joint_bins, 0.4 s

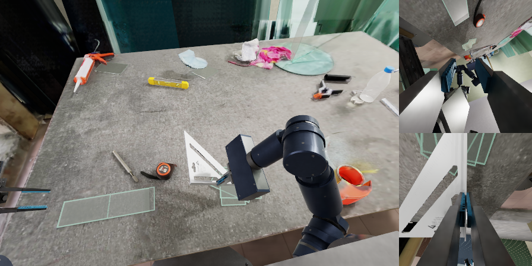R joints 121 -105 55 111 26 -119 -32, 387 -132 115, 12 46 -88, -99 6 -10, 3. L joints -110 -80 68 -126 -94 125 -114, 374 304 252, 1 -88 -47, 87 -23 44, 30. Torso joints 553. Base. Head -11 52. Camera 152 -17 681, 61 -12 -78, -20 -98 0

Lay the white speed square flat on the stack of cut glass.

126 129 89 122 105 72 176 0 136 141 137 128 124 111 131 84 128 128 128 128 128 128
